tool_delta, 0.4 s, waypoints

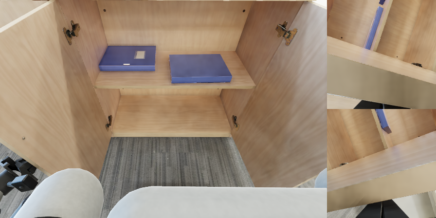R 559 506 245, -37 10 92, 33 -91 23, 0. L -404 499 257, 44 10 89, 31 91 -26, 0. Base. Camera 135, 0 74 67, 100 0 0

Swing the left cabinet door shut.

R615455586503528505500 L607539605500525495500 B500500500
